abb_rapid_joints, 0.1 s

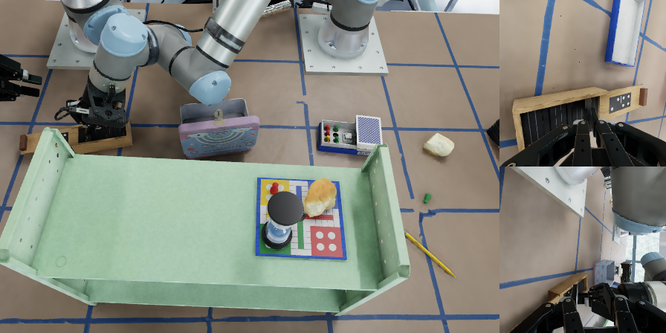R joints 34 -81 120 -71 -70 -258, 305 -420 136, -17 85 -50, -10 49 87, 40. L joints -137 -128 -96 -20 75 -63, 369 -310 55, 11 -48 -87, 18 -85 49, 7. Camera 889 38 807, -49 5 -87, 1 100 5
T_ROB_R: MoveAbsJ [34.4,-81.1,119.6,-71.0,-69.8,-258.4], vmax, fine, tool0;
T_ROB_R: g_MoveTo 39.8;
T_ROB_L: MoveAbsJ [-137.0,-127.8,-96.0,-20.4,75.2,-62.7], vmax, fine, tool0;
T_ROB_L: g_MoveTo 7.3;

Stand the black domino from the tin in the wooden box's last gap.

T_ROB_L: MoveAbsJ [-136.9,-127.7,-96.5,-20.3,75.3,-62.6], vmax, fine, tool0;
T_ROB_L: g_MoveTo 0.1;
